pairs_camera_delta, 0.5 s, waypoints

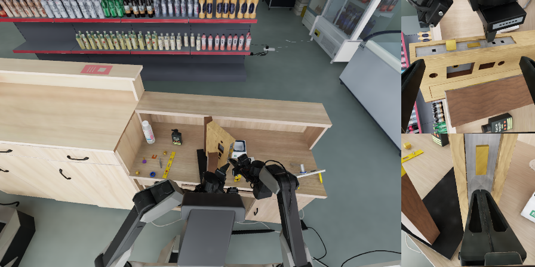R 165 145 985, -58 -44 68, 80 -44 39, 0. L 120 182 849, 61 -36 70, -13 83 54, 89. Camera 1013, 0 -65 -76

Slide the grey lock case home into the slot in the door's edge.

R: position x=-7 y=-6 z=+2 rotation rx=+0.5 ry=+0.0 rz=+0.2 | L: position x=+0 y=+0 z=+0 grip=-1
